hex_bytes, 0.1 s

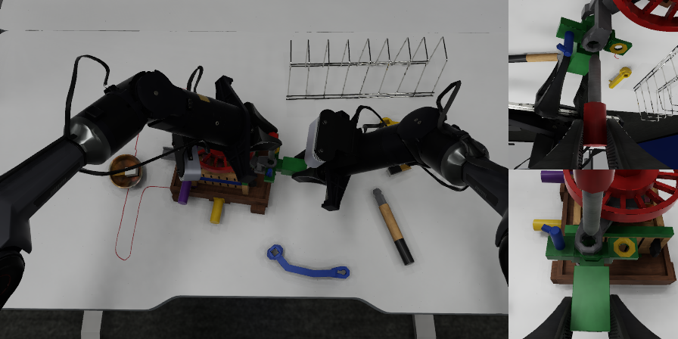R 75 735 339, -68 72 13, 18 -1 98, 24. L 18 644 346, 70 70 15, -21 0 98, 15. Camera 853, -1 91 42, 100 1 0

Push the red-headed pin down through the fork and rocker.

80D7EA8107D17F7817FFF800800800800800800FFF
